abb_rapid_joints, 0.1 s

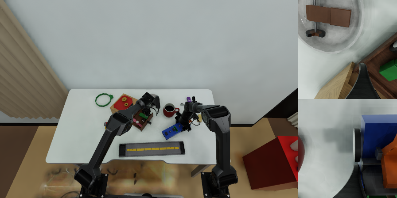R joints 12 130 -72 14 41 62, 349 -183 65, -8 15 -99, -88 -47 0, 60. L joints -31 151 -123 16 55 45, 484 51 79, 25 8 -96, -96 -8 -26, 45. Camera -110 18 1065, 57 1 -82, 0 -100 -1
T_ROB_R: MoveAbsJ [12.4,129.6,-72.0,13.8,40.7,61.8], vmax, fine, tool0;
T_ROB_R: g_MoveTo 59.9;
T_ROB_L: MoveAbsJ [-30.6,151.4,-122.7,16.0,55.3,44.8], vmax, fine, tool0;
T_ROB_L: g_MoveTo 44.9;

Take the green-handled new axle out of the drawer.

T_ROB_R: g_MoveTo 19.0;
T_ROB_L: MoveAbsJ [-31.9,152.5,-123.6,20.0,62.2,63.1], vmax, fine, tool0;
T_ROB_L: g_MoveTo 46.0;
